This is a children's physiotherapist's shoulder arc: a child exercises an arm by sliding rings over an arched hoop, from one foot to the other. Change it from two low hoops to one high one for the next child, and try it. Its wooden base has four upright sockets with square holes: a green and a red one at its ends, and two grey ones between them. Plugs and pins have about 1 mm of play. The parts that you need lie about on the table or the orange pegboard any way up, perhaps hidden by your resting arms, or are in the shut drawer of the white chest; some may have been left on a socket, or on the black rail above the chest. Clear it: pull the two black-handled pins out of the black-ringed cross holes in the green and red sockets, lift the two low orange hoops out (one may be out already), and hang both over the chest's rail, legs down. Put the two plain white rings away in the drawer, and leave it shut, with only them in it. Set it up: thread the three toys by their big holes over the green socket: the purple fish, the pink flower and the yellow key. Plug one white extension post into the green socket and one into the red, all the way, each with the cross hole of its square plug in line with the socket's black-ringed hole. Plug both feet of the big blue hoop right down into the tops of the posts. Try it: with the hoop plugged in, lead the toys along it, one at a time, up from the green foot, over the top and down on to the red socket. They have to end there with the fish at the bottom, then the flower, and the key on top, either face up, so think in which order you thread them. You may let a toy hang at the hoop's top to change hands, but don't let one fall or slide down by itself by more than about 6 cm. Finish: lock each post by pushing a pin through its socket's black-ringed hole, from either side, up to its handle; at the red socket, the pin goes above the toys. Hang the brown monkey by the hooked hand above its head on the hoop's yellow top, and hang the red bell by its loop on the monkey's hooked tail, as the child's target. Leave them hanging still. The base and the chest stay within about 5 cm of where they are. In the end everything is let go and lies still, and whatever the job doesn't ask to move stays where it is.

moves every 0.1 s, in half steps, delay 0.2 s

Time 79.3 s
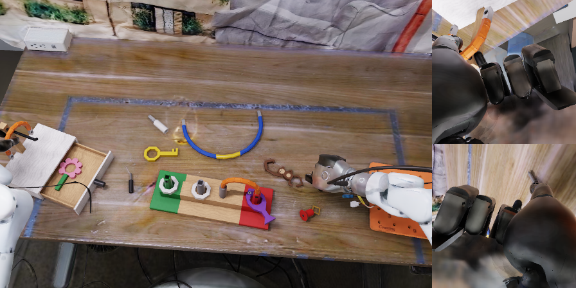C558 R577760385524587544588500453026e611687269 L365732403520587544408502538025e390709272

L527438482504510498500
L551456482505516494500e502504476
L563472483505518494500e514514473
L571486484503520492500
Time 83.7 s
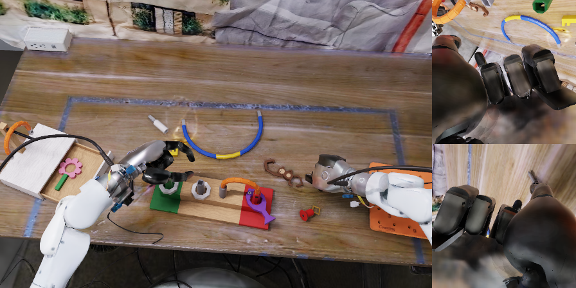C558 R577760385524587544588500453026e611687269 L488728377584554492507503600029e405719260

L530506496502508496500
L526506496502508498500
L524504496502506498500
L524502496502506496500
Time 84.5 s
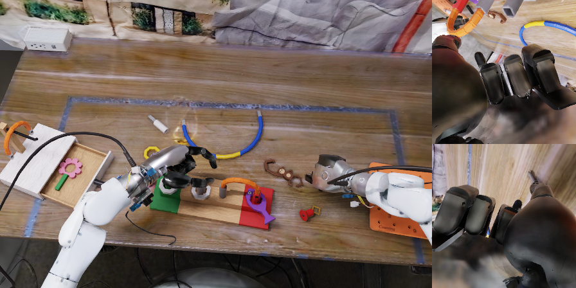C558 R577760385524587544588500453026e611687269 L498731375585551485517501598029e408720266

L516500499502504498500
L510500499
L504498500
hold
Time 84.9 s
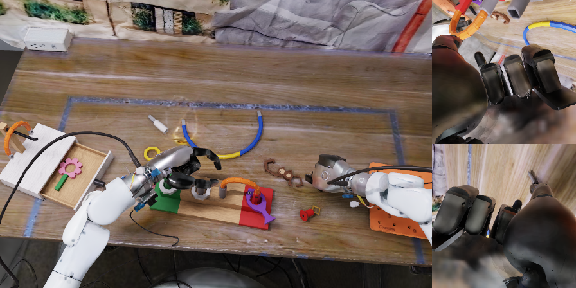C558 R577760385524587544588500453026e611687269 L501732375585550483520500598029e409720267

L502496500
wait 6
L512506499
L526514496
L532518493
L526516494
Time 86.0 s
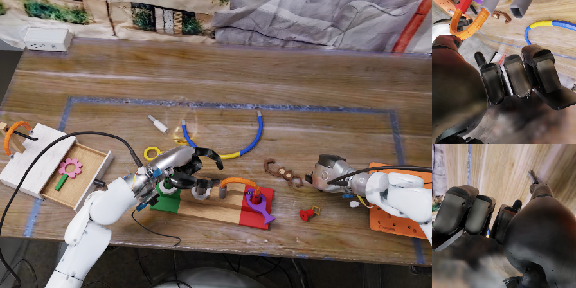C558 R577760385524587544588500453026e611687269 L503732374585550483520499598029e410720267

L520512498
L516512499
L512510499
L510510499
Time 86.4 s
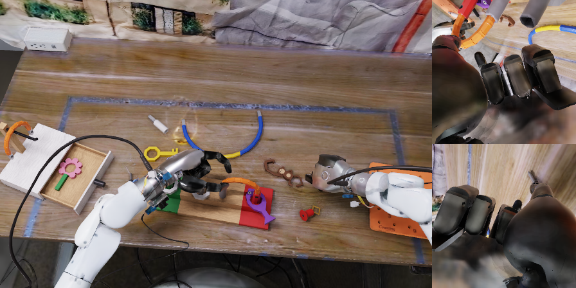C558 R577760385524587544588500453026e611687269 L508734374585550483520499598029e412721267

L512510499
L514510499
L510508497
L504504500498500500470
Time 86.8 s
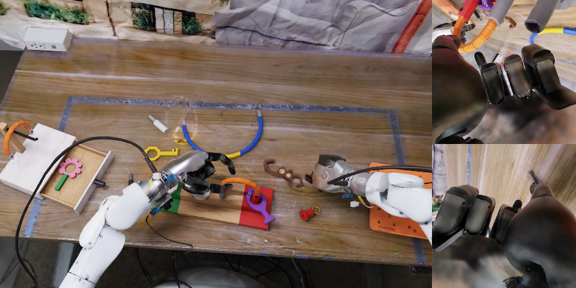C558 R577760385524587544588500453026e611687269 L510736373585550483520499598029e413721267

L500504500498500500470
L498504502500500500493
L498504500500500502493
L498504500498500502493
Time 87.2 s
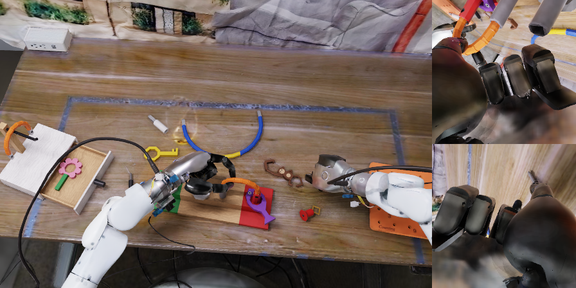C558 R577760385524587544588500453026e611687269 L511736373585549483520499598010e414721267

hold
hold
L498504500
L498504500
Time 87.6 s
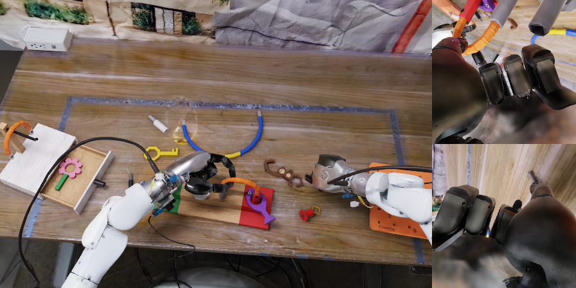C558 R577760385524587544588500453026e611687269 L511736373585550483520500598011e414721268

hold
L498496502
L500490502
L500476502
L500464502
L500458502
L500458502
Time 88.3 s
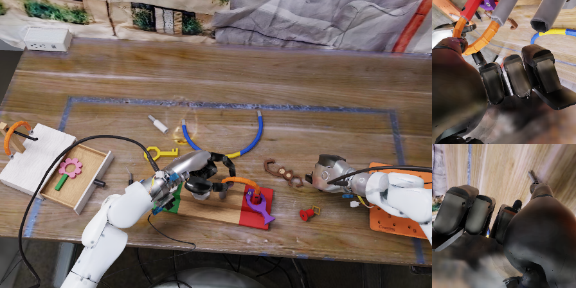C558 R577760385524587544588500453026e611687269 L511733373585550482520501598011e414721268

L500472502
L498486502
L498496502
L500496502
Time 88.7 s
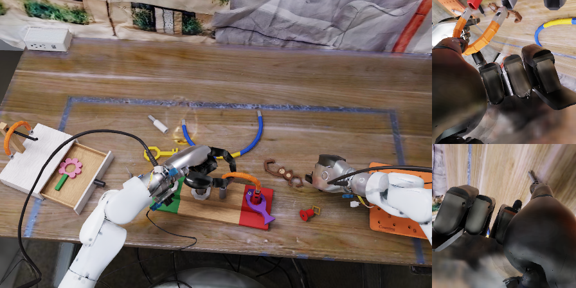C558 R577760385524587544588500453026e611687269 L511728373585550482520501598011e413721267

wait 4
L482490503500494500493
L466482507500488500493
L443484511500480500493
L429490512500476500493
L427494512500476500493
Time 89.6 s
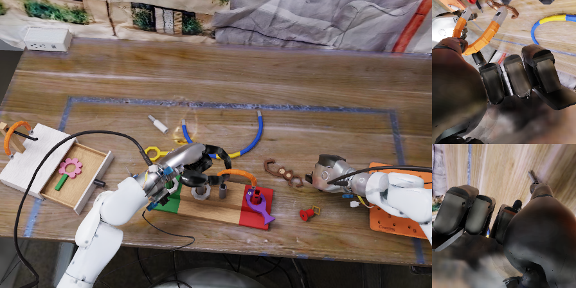C558 R577760385524587544588500453026e611687269 L505725375586550488513500599011e413721264

L427496512500476500493
L425496514500474500493
L423498512500474500493
L450498508500484500493
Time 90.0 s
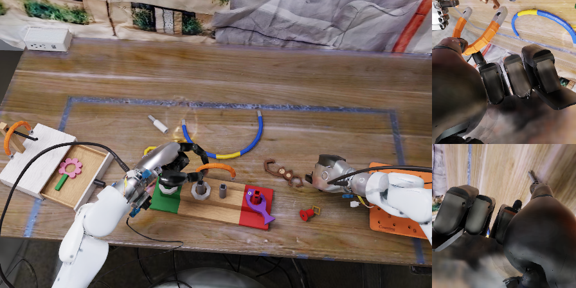C558 R577760385524587544588500453026e611687269 L491724377587550503496500600011e411720255

L448498508500484500493
L437494511500478500493
L423496512500474500493
L450498506500482500493e494492474
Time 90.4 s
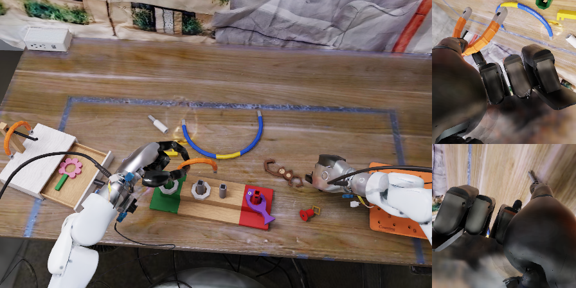C558 R577760385524587544588500453026e611687269 L479723380586550515483500598011e411719248

L448498508500482502493e494492478
L439496509498480502493
L425494512500476500493
L448496508500482500493
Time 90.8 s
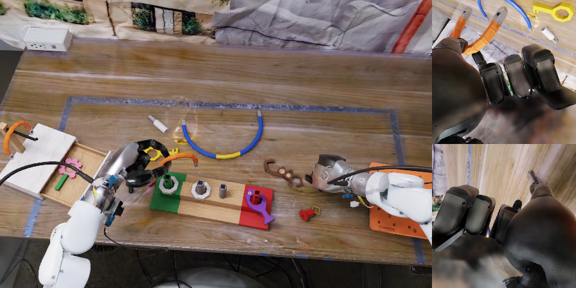C558 R577760385524587544588500453026e611687269 L468722382582550526469501595011e411718243

L450498508500482500493
L439494511500478500493
L425494512500474500493
L450496508500484500493
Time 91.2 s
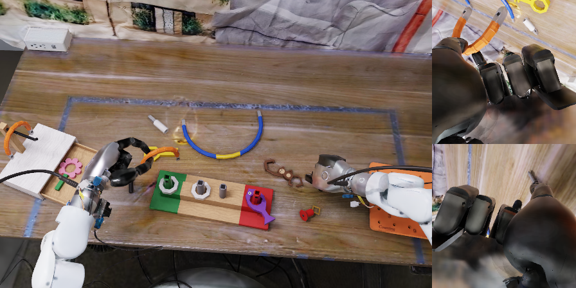C558 R577760385524587544588500453026e611687269 L456721384578550538456500590011e413718239

L450496508500484500493
L437496511500478500493
L423494512500474500493
L450496506500484500493
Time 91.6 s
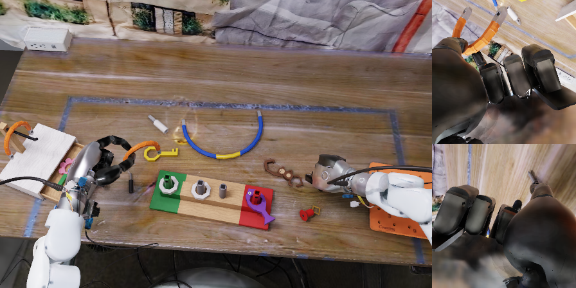C558 R577760385524587544588500453026e611687269 L445720386572550549444500583011e415718237

L450496508500484500493
L439498511500478500493
L423496512500474500493
L450494508500484500493e500502504
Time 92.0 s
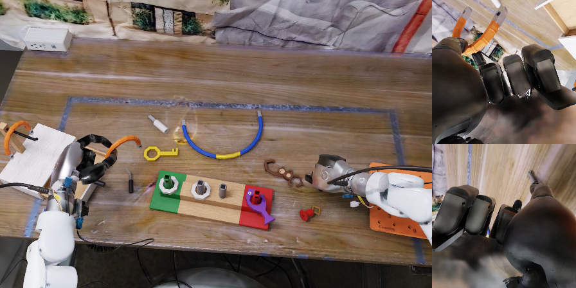C558 R577760385524587544588500453026e611687269 L433720388565550558433501574011e418718237

L451494510500482502493e498502506
L439494513502478502493
L429492516502476500493
L453496510500484500493
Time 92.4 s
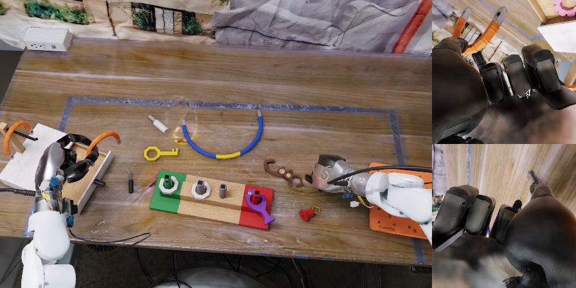C558 R577760385524587544588500453026e611687269 L422719390556550567423500564011e419719238

L449498510500482500493
L439498513500478500493
L427498514500476500493
L451498510500484500493
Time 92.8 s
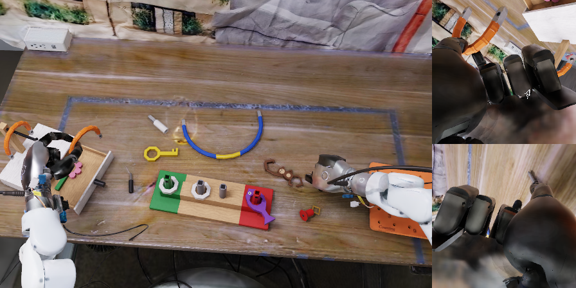C558 R577760385524587544588500453026e611687269 L410718392546550574415501553011e421720241

L451504510500484500493
L439510513500478500493
L425514514500474500493
L453510510500484500493
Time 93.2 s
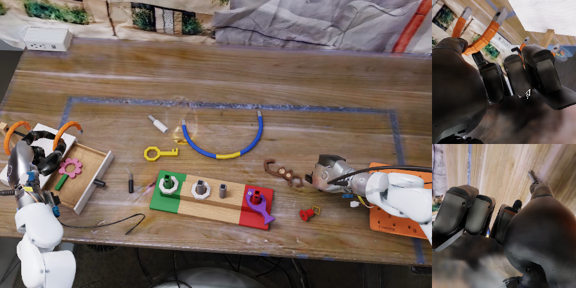C558 R577760385524587544588500453026e611687269 L399719395536550579409500541011e424722245

L453512510500484500493
L445514510500482500493
L443516511500482500493
L453512510500484500493
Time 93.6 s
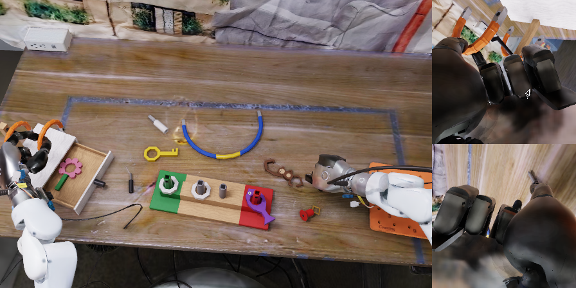C558 R577760385524587544588500453026e611687269 L388721397526550583404501529011e426723250

L470510506500490500493
L476508506500492500493
L476506504500492500493
L478504504500492500493
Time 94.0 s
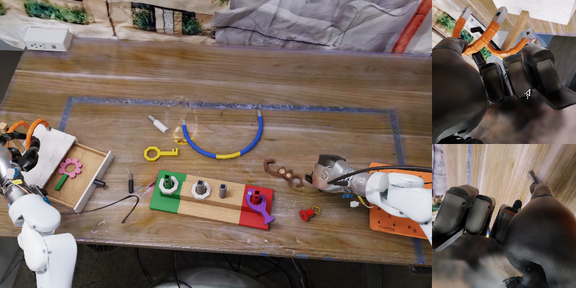C558 R577760385524587544588500453026e611687269 L382723398519550585402501521011e428724254

L480506504500494500493
L482506503500494500493
L482504503500494500493
L484504503500494500493
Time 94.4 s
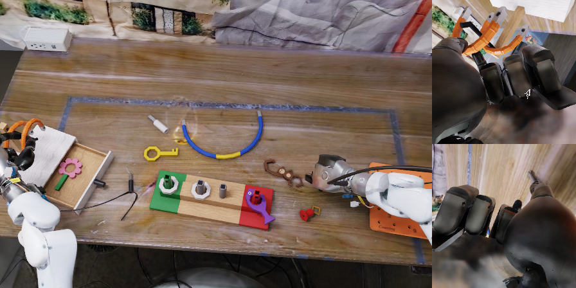C558 R577760385524587544588500453026e611687269 L378724399515550586401501517011e428724257

L484504501
L490504501
L494502500
hold
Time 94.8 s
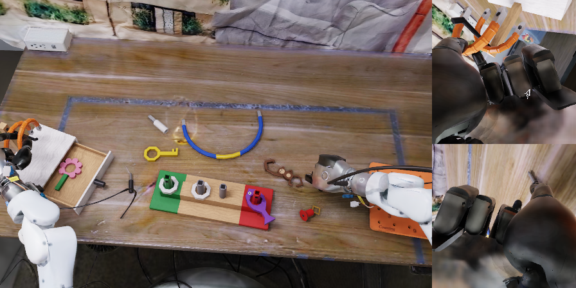C558 R577760385524587544588500453026e611687269 L376725399513550586401501514011e429724258

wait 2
L500508498500498504493
L502514498500496506493
L508520497500498506493
L508520497
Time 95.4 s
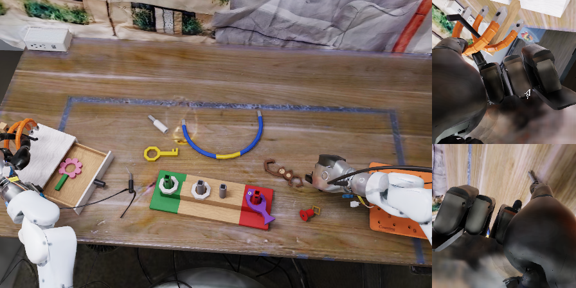C558 R577760385524587544588500453026e611687269 L375725399510549586401499513011e429724258

L504518496
L502518496
L502520498498498500493
L502518498
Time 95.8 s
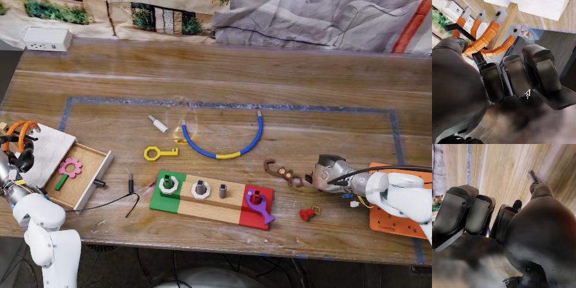C558 R577760385524587544588500453026e611687269 L376728399510549587401497513011e430724257

L502510498500500500521
L502504500500500502521
L500502498500500502514
L502506498
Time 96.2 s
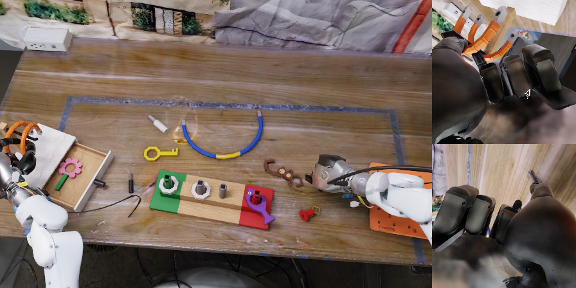C558 R577760385524587544588500453026e611687269 L376730399509549587401496512023e431724257

L502504498
L502504498
L502504498
L502504498
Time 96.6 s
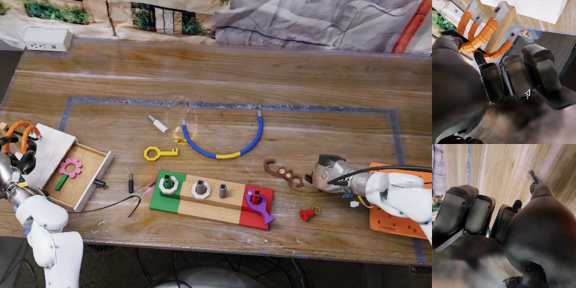C558 R577760385524587544588500453026e611687269 L376730399508549587401496512025e431724257

L502504498
L502504498
hold
hold
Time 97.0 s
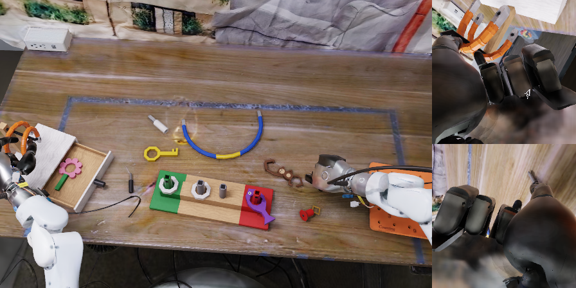C558 R577760385524587544588500453026e611687269 L376730399508549587401496512025e431724257

hold
hold
hold
hold
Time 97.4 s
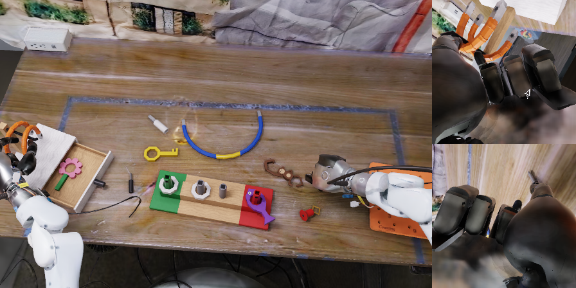C558 R577760385524587544588500453026e611687269 L376730399508549587401496512025e431724256

hold
hold
hold
hold
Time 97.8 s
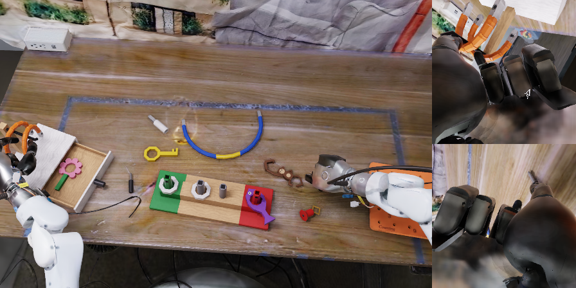C558 R577760385524587544588500453026e611687269 L376730399508549587401496512025e431724256

hold
hold
hold
hold
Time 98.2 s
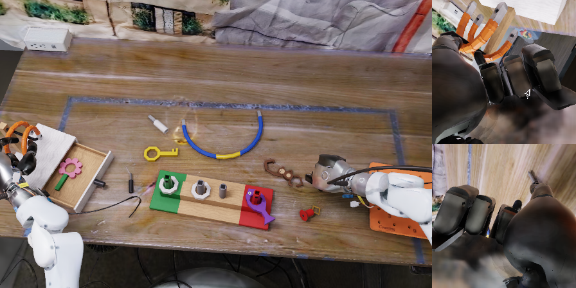C558 R577760385524587544588500453026e611687269 L376730399508549587401496512025e431724256

hold
hold
hold
hold
